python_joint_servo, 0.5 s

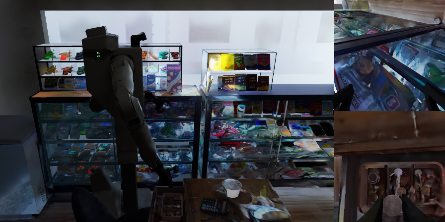R joints -21 -80 93 99 -97 17 -18, 274 -501 -338, 53 -4 -84, -19 -98 -7, 24. L joints -39 -3 6 -136 -89 -7 48, 352 248 -100, 75 1 -66, -66 1 -75, 89. Camera 62 -1807 640, 13 93 -34, 99 -14 0
right.servo_j([-0.370, -1.404, 1.620, 1.719, -1.698, 0.298, -0.316])
right.gripper.move(0.024)
left.servo_j([-0.680, -0.058, 0.108, -2.376, -1.546, -0.115, 0.835])
left.gripper.move(0.089)

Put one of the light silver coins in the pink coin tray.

right.servo_j([-0.267, -1.358, 1.540, 1.635, -1.693, 0.310, -0.266])
right.gripper.move(0.019)
left.servo_j([-0.682, -0.056, 0.113, -2.377, -1.541, -0.117, 0.833])
